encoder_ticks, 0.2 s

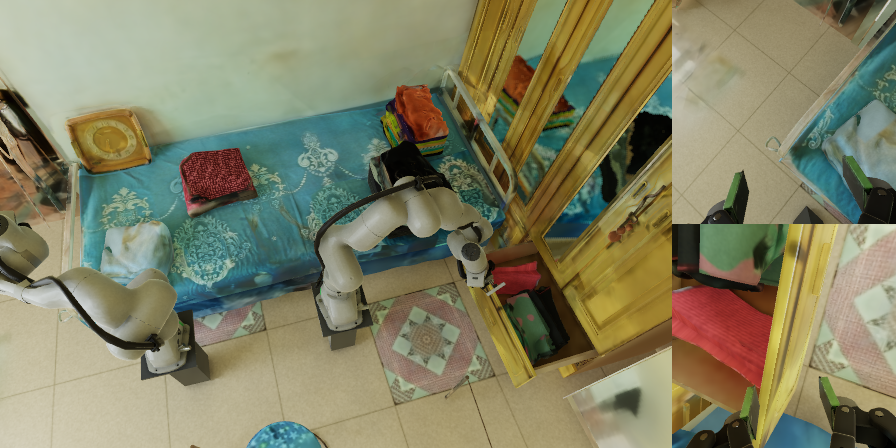R joints -81 41 -7 -114 85 178 -8, -60 -978 411, 0 -41 -91, -34 86 -38, 59. L joints 38 -55 16 -148 15 124 -3, 210 691 892, 32 38 -87, 77 -64 0, 88. Camera -715 -168 2207, 51 -12 -85, -23 -97 0
1125,2520,1971,747,3012,4069,1957,59,2483,1424,2232,363,2222,3461,2019,88

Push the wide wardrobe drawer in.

1125,2498,2005,724,3127,4095,1965,59,2483,1424,2232,363,2222,3461,2019,88
